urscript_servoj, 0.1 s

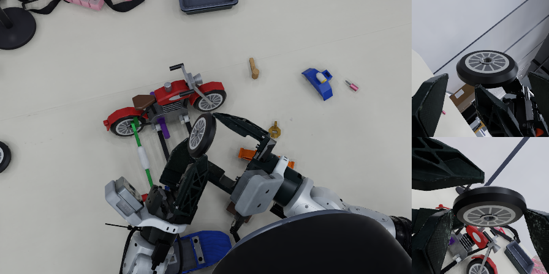R joints -8 -39 41 -49 -10 24 -9, 249 0 181, 75 66 7, 48 -61 63, 64. L joints 3 34 -36 -24 -81 -15 -27, 238 24 170, 66 -61 44, -62 -12 77, 75. Camera 76 54 684, 33 -10 -94, -28 -96 0
servoj([-0.1478, -0.6860, 0.7147, -0.8587, -0.1787, 0.4107, -0.1501]) # right
rq_move(57) # right
servoj([0.0438, 0.5917, -0.6370, -0.4194, -1.4073, -0.2693, -0.4647]) # left
rq_move(20) # left

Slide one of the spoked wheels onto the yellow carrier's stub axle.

rq_move(93) # right
servoj([-0.0027, 0.5713, -0.6416, -0.4187, -1.4084, -0.2497, -0.4148]) # left
rq_move(19) # left
